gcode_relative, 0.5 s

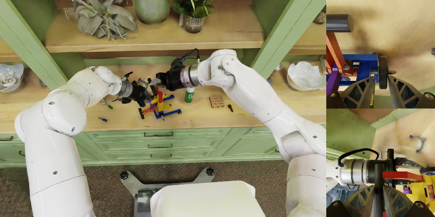R 530 73 220, 28 76 -59, 20 -64 -74, 15. L 586 90 56, 19 -63 -75, 95 30 -1, 19. Camera 85 53 809, 50 -2 -87, -5 -100 0

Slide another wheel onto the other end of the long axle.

T1 G91 G1 X0.0 Y0.0 Z0.0 A0.0 B0.0 C0.0 S0.0
T2 G91 G1 X-4.3 Y14.8 Z17.2 A0.1 B-0.1 C0.0 S18.5
